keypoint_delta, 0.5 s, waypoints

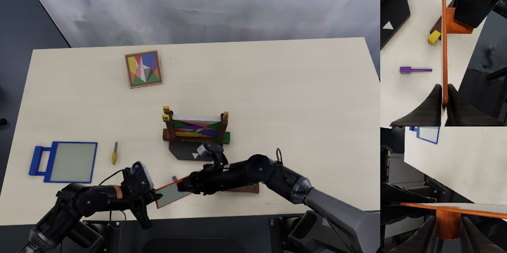R -20 709 114, -79 61 -7, 60 79 14, 22. L -98 734 93, 62 77 15, 43 -18 -88, 3. Camera 907, -1 93 37, 100 1 0

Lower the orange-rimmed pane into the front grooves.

R498503500513517501487483495 L501500501510495479490504520
